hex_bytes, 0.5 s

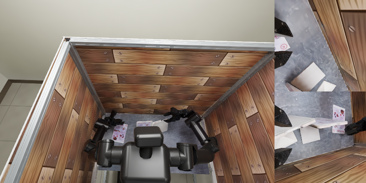R 285 1378 509, -64 76 9, 14 0 99, 47. L -152 1540 526, 60 75 28, 70 -32 -64, 33. Camera 1630, 1 86 51, 100 -1 0

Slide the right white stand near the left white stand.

72D86675BA714A966E88462B6367C9AF25E85D7B94
